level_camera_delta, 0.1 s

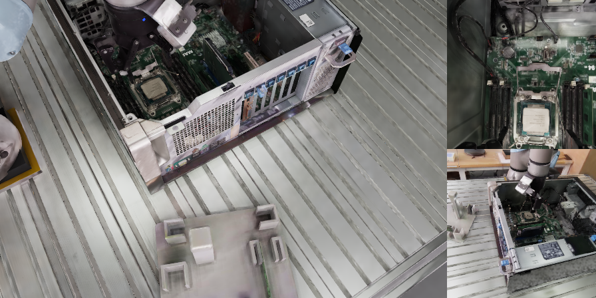R -131 518 424, 0 100 0, 85 0 52, 68. Camera 614, 0 89 45, 100 0 0

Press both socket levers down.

R515496475500500500501
